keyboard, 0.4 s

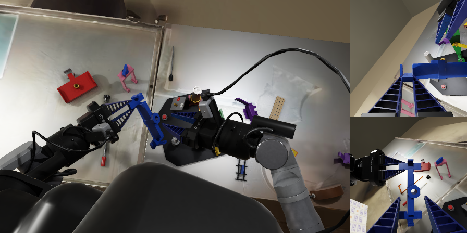R -15 713 171, -88 29 37, 47 50 73, 47. L -124 706 211, 77 22 60, 41 56 -72, 20. Camera 973, 0 97 25, 100 0 0

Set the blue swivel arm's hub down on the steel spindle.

R> a3 r2 q1 L> d3 r18 i3 q1 l5 x20
